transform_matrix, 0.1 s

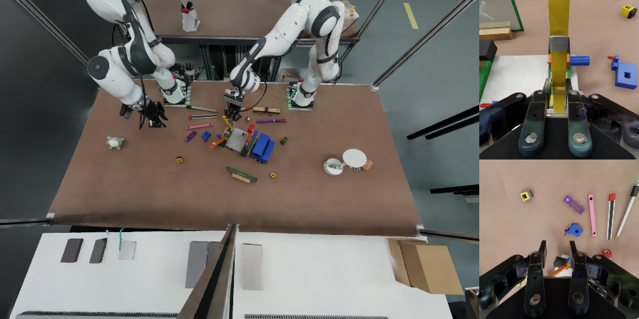R 450 -373 363, -9 9 -99, -99 5 9, 33. L 317 -53 143, 73 -31 -61, -41 -91 -4, 16. Camera 877 25 1053, -31 0 -95, -2 100 0
right matrix: -0.059 -0.995 -0.086 0.450 -0.994 0.051 0.093 -0.373 -0.088 0.091 -0.992 0.363; gripper: 0.033
left matrix: 0.543 -0.409 0.733 0.317 -0.274 -0.912 -0.306 -0.053 0.793 -0.035 -0.608 0.143; gripper: 0.016

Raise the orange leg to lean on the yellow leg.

right matrix: -0.133 -0.989 -0.071 0.448 -0.977 0.119 0.176 -0.355 -0.166 0.093 -0.982 0.352
left matrix: 0.535 -0.417 0.735 0.318 -0.259 -0.909 -0.327 -0.051 0.804 -0.015 -0.594 0.144; gripper: 0.000
